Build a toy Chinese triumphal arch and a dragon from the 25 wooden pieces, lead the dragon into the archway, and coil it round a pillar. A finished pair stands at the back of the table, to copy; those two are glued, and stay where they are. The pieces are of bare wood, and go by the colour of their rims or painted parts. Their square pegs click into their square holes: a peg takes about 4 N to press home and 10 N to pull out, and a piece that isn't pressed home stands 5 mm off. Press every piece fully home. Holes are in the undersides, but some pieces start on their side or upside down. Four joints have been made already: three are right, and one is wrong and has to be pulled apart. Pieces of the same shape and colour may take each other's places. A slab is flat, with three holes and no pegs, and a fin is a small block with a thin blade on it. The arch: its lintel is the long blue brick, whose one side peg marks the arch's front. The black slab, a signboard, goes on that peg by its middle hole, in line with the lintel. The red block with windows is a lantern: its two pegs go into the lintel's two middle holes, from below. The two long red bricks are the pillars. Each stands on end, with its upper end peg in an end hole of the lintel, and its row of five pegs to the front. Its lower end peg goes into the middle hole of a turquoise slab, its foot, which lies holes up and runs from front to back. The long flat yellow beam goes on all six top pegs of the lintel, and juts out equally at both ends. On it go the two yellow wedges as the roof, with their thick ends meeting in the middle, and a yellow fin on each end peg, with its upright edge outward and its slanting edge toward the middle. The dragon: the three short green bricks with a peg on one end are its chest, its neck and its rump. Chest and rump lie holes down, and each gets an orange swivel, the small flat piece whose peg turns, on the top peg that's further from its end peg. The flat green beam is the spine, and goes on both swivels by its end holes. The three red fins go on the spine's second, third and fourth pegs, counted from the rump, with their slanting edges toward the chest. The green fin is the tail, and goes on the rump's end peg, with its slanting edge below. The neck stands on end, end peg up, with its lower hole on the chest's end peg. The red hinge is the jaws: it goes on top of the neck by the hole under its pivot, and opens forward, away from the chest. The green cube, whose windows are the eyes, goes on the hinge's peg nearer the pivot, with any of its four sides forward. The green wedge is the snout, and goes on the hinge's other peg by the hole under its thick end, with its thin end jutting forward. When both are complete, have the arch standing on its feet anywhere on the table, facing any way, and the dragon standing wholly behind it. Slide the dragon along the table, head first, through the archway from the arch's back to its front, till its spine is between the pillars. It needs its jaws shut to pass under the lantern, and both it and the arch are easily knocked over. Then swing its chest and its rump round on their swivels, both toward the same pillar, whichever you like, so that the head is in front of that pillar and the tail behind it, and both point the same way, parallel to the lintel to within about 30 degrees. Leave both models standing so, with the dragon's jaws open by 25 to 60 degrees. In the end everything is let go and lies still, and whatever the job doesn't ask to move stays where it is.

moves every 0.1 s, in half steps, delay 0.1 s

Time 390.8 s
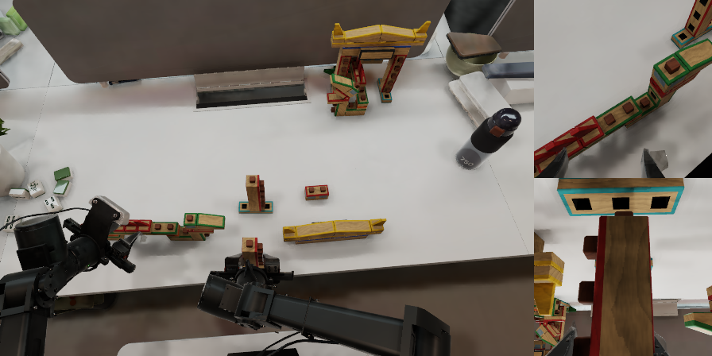C563 R490698305500572570400497503043 L424676313534570563584508446044

R506498504504500496490
R508498505504500496490
R508498505504500494490
R508496505504500494490
R508496503504500494490
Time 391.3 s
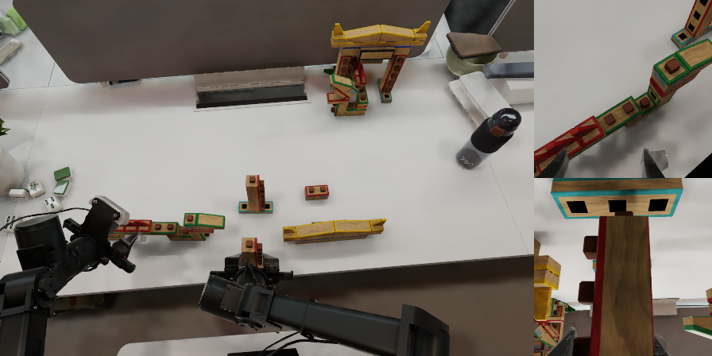C563 R490698306500571571400497503043 L424676313534570563584508446044

R508496503504500494490
R508496503504500494490
R508496503
R508496503
R508496503
R506498502
R504500500
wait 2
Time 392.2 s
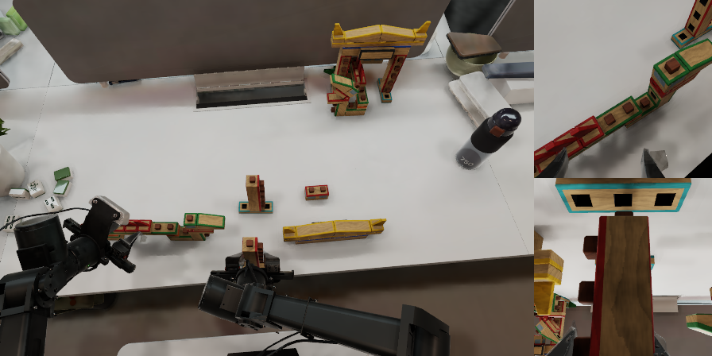C563 R490698306501570572400499503043 L424676313534570563584508446044

R502502502
R502504502
R502508502
R500510502
R500506504
R500504504
hold
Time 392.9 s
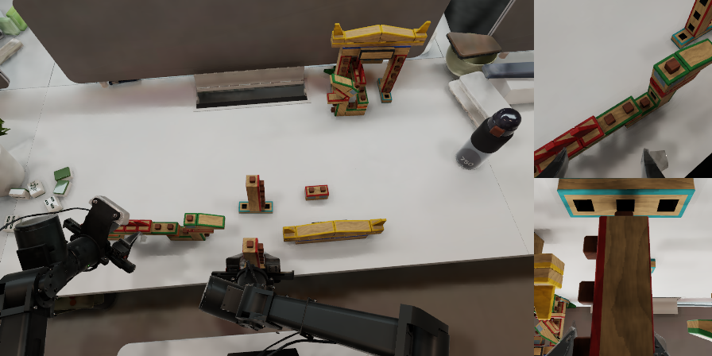C563 R491699306501570572400499502043 L424676313534570563584508446044

hold
hold
hold
R500502502498500500490
R498504502
R498508500
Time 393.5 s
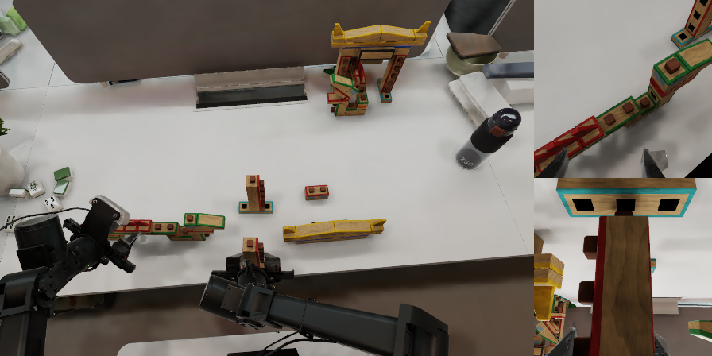C563 R491699307502570572400500503043 L424676313534570563584508446044

R498510498
R496510498
R498512498
R498512498
R498512498
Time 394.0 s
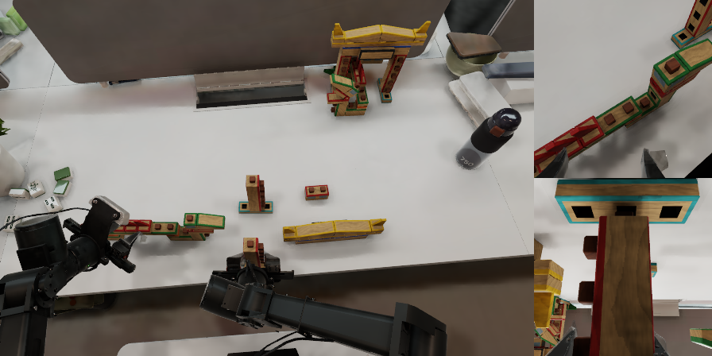C563 R491701307502569572400499503043 L424676313534570563584508446044

R498510498
R498510498
R498508496
R496508496
R498510496
R498510496
R498510496
R498508496
R498510496
R498510496
R498508496
R498508496
R498508496
R498498498498500502490
R500486502500500500490
R500480498498500500490
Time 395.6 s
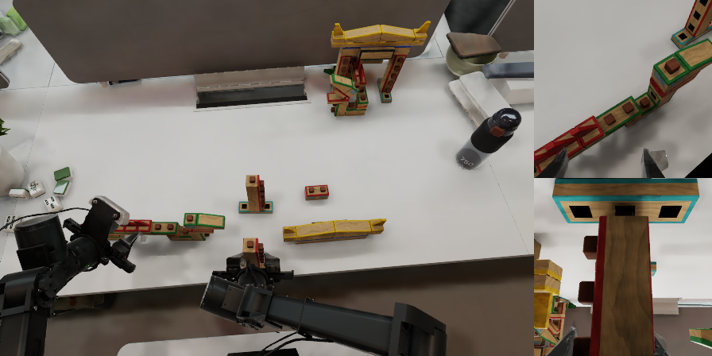C563 R491701307501569573400499503043 L424676313534570563584508446044

R500474496494500499490
R500484496
R500496498
hold
hold
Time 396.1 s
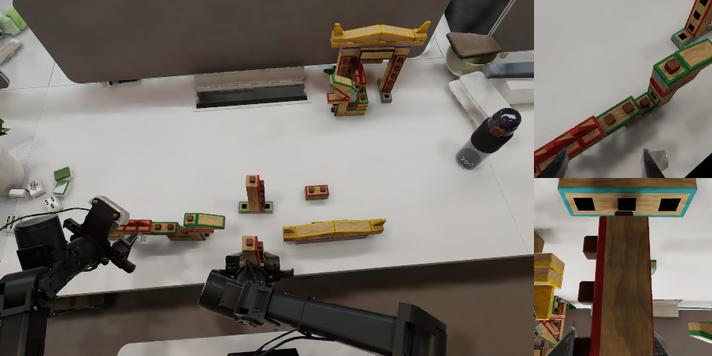C563 R491699307502571571400500503043 L424676313534570563584508446044

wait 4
R500500500
R498502498502500502490
R498504498
hold
hold
hold
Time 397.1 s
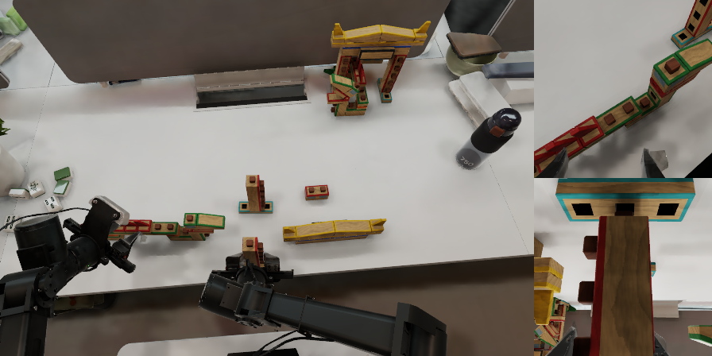C563 R490700306502571571400500503043 L424676313534570563584508446044

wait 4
R502500502
hold
R500502502
R500504502
R500508500
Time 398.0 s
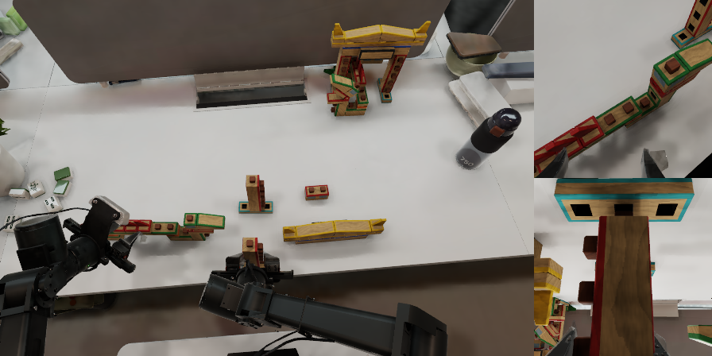C563 R490700306501570571400499503043 L424676313534570563584508446044

R502510500
R500512502
R500512502
R500510502
R500508500
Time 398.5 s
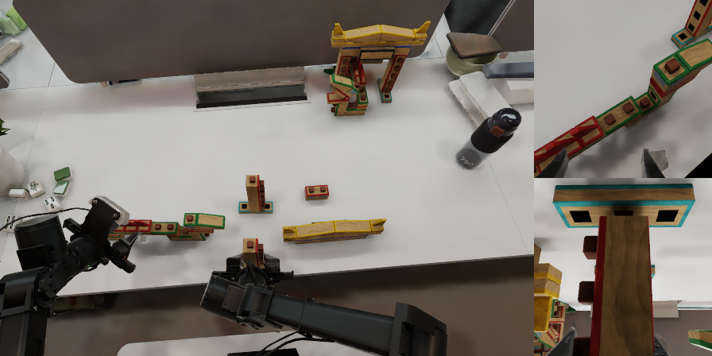C563 R490702306501570571400498503043 L424676313534570563584508446044

R500504502
R500504502
R500504500
R500504500
R500504502
R500504502
R500504500
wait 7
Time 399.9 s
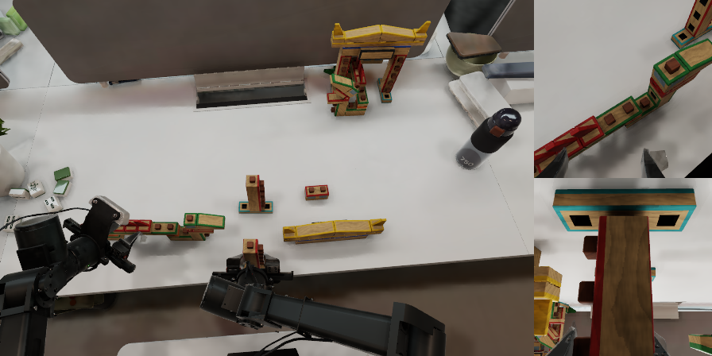C563 R490703306501570571400499503043 L424676313534570563584508446044

hold
R502508498498500500490
R502516496494498498490
R503524492492498497490
R503530490490498497490
R503536486486496495490
R503542484484496495490
R503536484484496495490
R503532484486496495490
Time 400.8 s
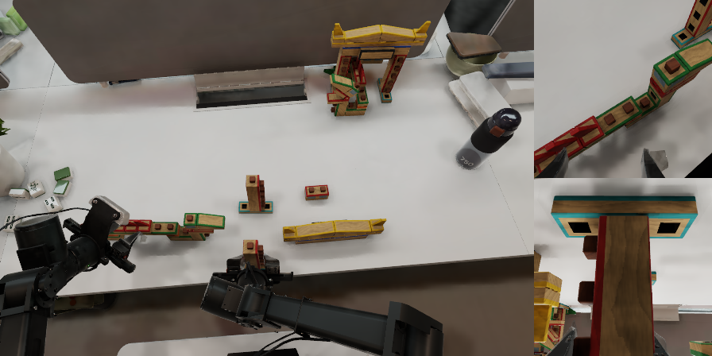C563 R490704306502570571400500503043 L424676313534570563584508446044

R501518492492498499490
R498502500498500502490
hold
R500506498
R500506498
R500506498
R500506498
R500506498
R498506498
R498506496
R498506496
R498506496
R498506496
R498504498
R498504498
R498504496498500502514
R498504496498500500514
R498502498498500500510
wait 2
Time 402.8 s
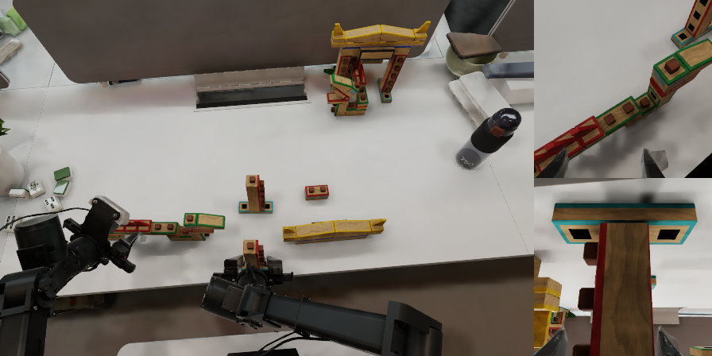C563 R490705306501571570400499503056 L424676313534570563584508446044

R502496502
R503472490
R502446478
R503406460
R506378450
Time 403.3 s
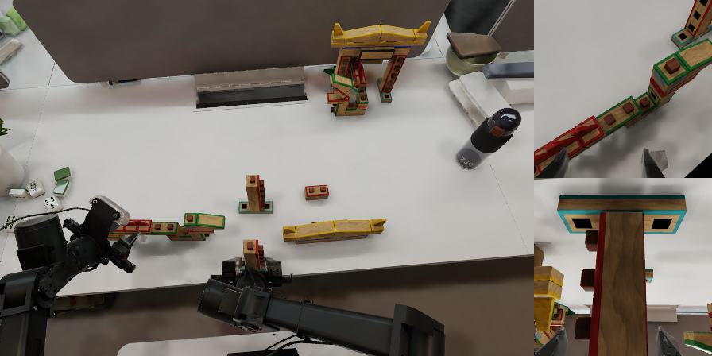C563 R490699303501572569400499502056 L424676313534570563584508446044

R521372464490510501500
R534380481478520504500
R552416504454540516500
R563450517438554523500
R566490526431564532500
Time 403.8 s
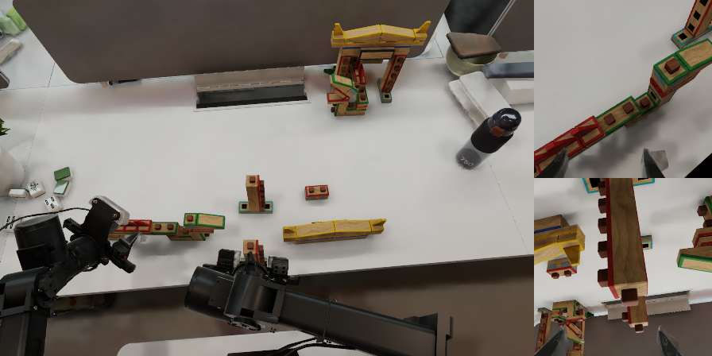C563 R493672299502584554403490520056 L424676313534570563584508446044

R562516521430564540500
R554534521432564548500
R548534522435566555500
R540538525441566561500
R536540527446566564500
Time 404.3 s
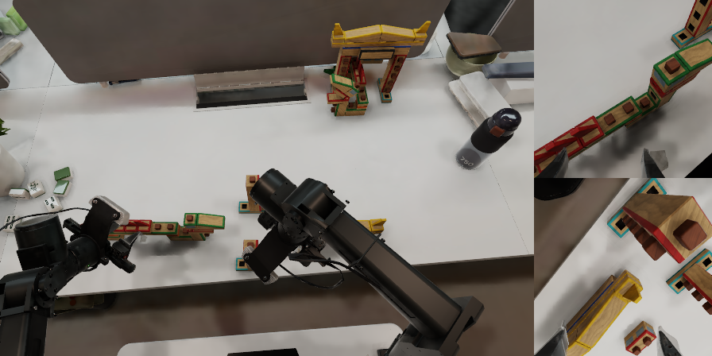C563 R509678307485599505435486575056 L424676313534570563584508446044

R532554531452562566500
R529568535458560569500
R527590534467550563500
R525602536477544558500
R558564545489524537500
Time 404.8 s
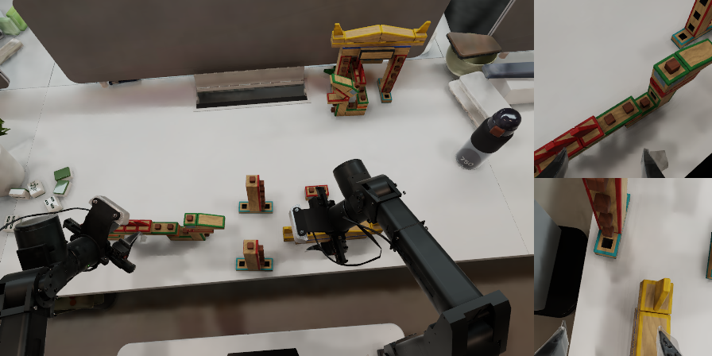C563 R521698313440579491485500599056 L424676313534570563584508446044

R596524556498510520500
R599498544503500510500
R580494525501496506500
R538492507499494506500
R508492499499494506500
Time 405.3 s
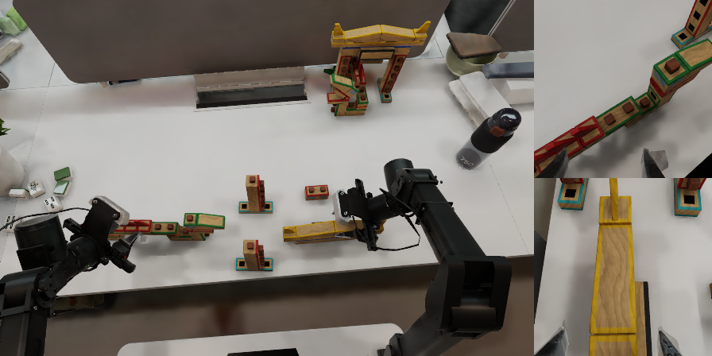C563 R541705324431572496495501600056 L424676313534570563584508446044

R492494495499496506500
R492494495
R492494495
R492494497
R492494497
R494494498
R494494498
R492494497
R494494498
R494494498
R494494498
R476514494498500504494
R458534492498500506494
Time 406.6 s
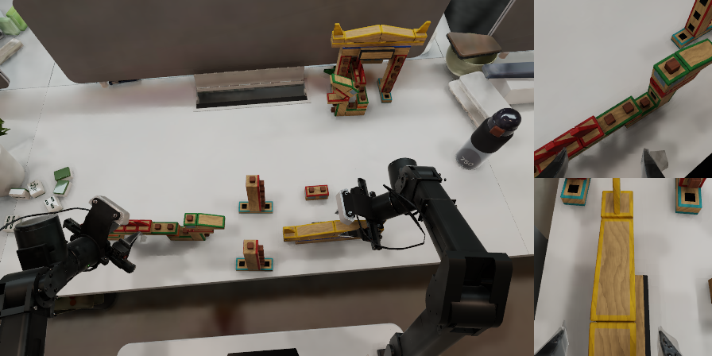C563 R541706324430572495493501600054 L424676313534570563584508446044

R454546494
R460548501
R476528504
R488508505
R494498501
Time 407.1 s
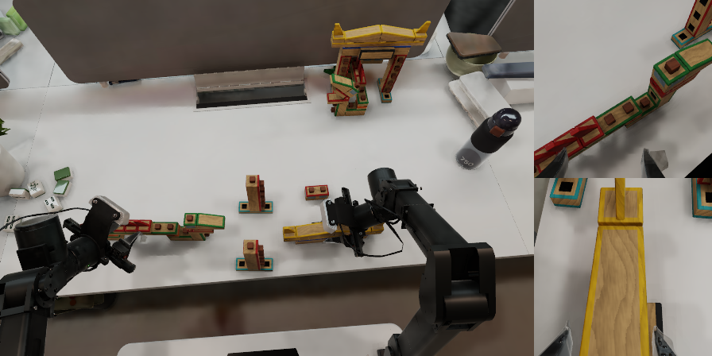C563 R534714323430571494493501600050 L424676313534570563584508446044

R496498500
R496496498
R496496498
R498496498
R498496498
R496496498
R496496498
R496496498
R496496498
R496496498
R496496498498500502470
R496496498500500502470
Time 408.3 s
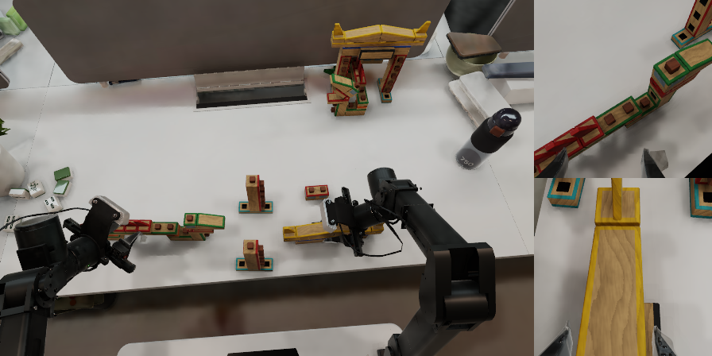C563 R534714323430571494493501600038 L424676313534570563584508446044

R498498500500500502483
R498498500500500502489
R498498498498500502489
R498498498498500502489
R493460507502500504490
R491424517501500506490
R482408545501500508490
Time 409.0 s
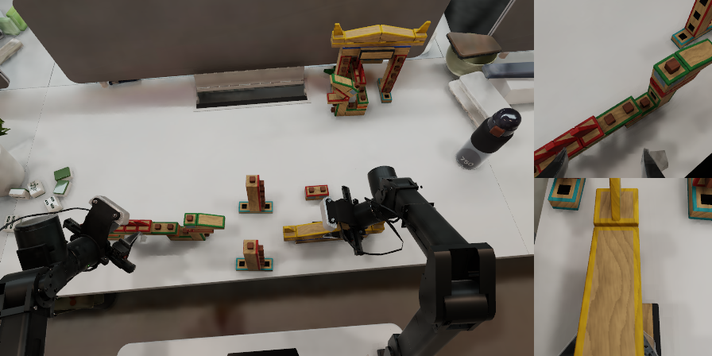C563 R534710325430571495493501600031 L424676313534570563584508446044

R474412566501500508490
R470432574498500506490
R470446572496502506490
R472458570496502506490
R474466570498500506490
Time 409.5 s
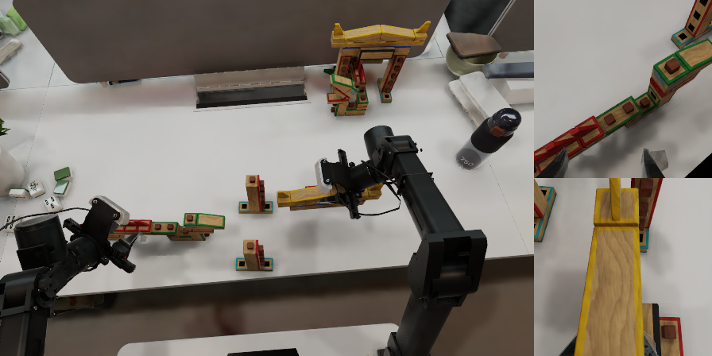C563 R529696344430571496493499600031 L424676313534570563584508446044

R477494558498500506490
R480520544498500506490
R484514523498500506490
R489496509501500506490
R490480503503500506490
